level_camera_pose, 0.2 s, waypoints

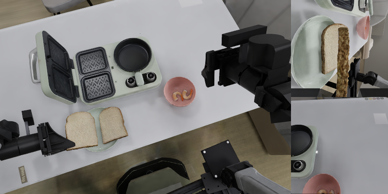R 212 501 252, -23 64 73, 96 1 29, 74. L -261 636 36, 84 45 32, 43 -89 14, 11. Camera 744, -1 95 32, 100 1 0
R553625313477564573596501529074 L435659259584545532543411514011

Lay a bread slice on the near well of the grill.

L434658260584544533542410512000
